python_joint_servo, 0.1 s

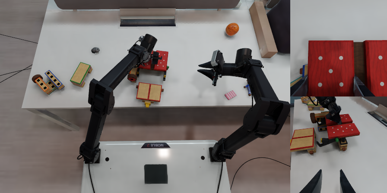R joints -11 100 77 -47 -64 -70, 390 -225 170, 31 85 -42, 94 -34 0, 29. L joints -32 129 118 -47 -12 -19, 501 41 98, 51 -9 -86, -15 -99 1, 67. Camera -42 57 907, 36 -1 -93, -1 -100 1
right.servo_j([-0.193, 1.744, 1.336, -0.822, -1.113, -1.227])
right.gripper.move(0.029)
left.servo_j([-0.552, 2.257, 2.061, -0.825, -0.202, -0.328])
left.gripper.move(0.067)

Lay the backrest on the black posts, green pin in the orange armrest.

left.servo_j([-0.549, 2.275, 2.090, -0.856, -0.199, -0.333])
left.gripper.move(0.026)
